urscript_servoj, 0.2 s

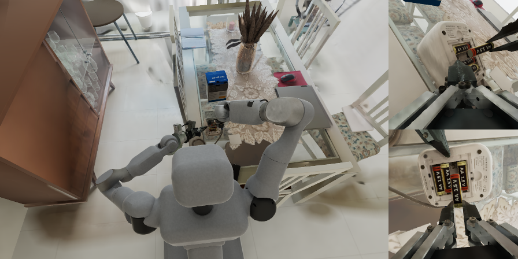R joints -98 -71 52 106 79 -28 -19, 528 -163 84, 37 -2 -93, 93 -2 37, 14. L joints 16 -52 34 -107 -87 20 -17, 531 -91 58, 54 -76 -38, -59 -65 47, 0. Camera -155 23 1143, 53 -3 -85, -9 -100 -3
servoj([-1.7183, -1.2416, 0.9079, 1.8586, 1.3762, -0.4835, -0.3290]) # right
rq_move(216) # right
servoj([0.2707, -0.9052, 0.5982, -1.8697, -1.5227, 0.3438, -0.2889]) # left
rq_move(255) # left

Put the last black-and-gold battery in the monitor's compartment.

rq_move(255) # right
